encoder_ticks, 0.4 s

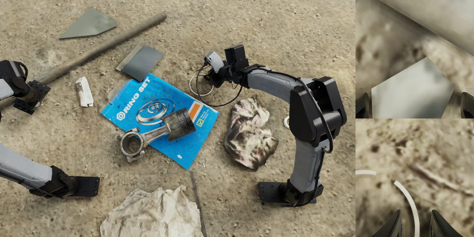R joints 24 132 88 -8 -18 -22, 488 -122 14, 40 52 -75, 79 -61 -1, 28. L joints 26 113 65 -22 -17 -38, 346 626 14, 17 41 -90, 93 -38 0, 84. Camera 61 0 725, 29 1 -96, 3 -100 -1
2324,3554,3052,1954,1842,1802,28,2349,3329,2785,1799,1859,1614,84

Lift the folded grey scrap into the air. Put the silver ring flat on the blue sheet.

2324,3555,3046,1947,1848,1803,4,2349,3328,2772,1787,1867,1611,62
